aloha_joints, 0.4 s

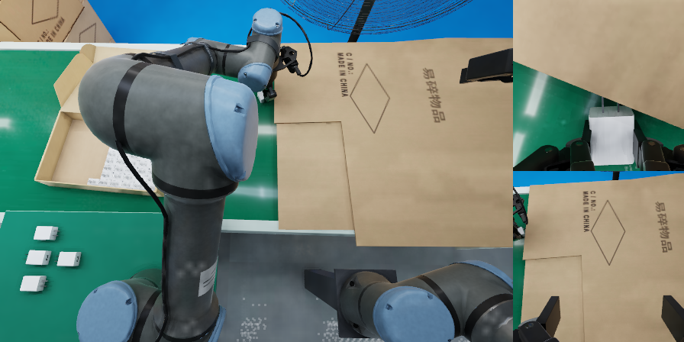R joints -73 -54 -112 -77 82 16, 370 -345 423, 48 -1 -88, -3 -100 -1, 87. L joints -103 -136 -84 -50 90 53, 655 -11 -51, 0 -1 -100, -92 -38 0, 34. Camera 109 4 760, 31 1 -95, 2 -100 -1
[-1.801, -2.369, -1.467, -0.873, 1.569, 0.931, 0.39, -1.275, -0.936, -1.950, -1.349, 1.430, 0.278, 1.00]

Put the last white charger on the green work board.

[-1.776, -2.279, -1.490, -0.940, 1.569, 0.957, 0.00, -1.275, -0.936, -1.950, -1.349, 1.430, 0.278, 1.00]
